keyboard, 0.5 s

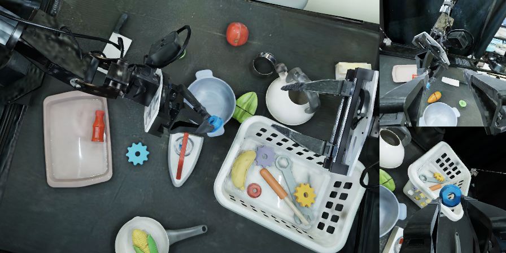R 35 549 98, 90 34 -28, 5 -70 -71, 25. L 142 452 101, -97 -1 23, 22 -27 94, 49. Camera 753, 1 99 16, 100 -1 0

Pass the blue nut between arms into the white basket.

R> d9 r40 w17 k12 q12 l10 x5
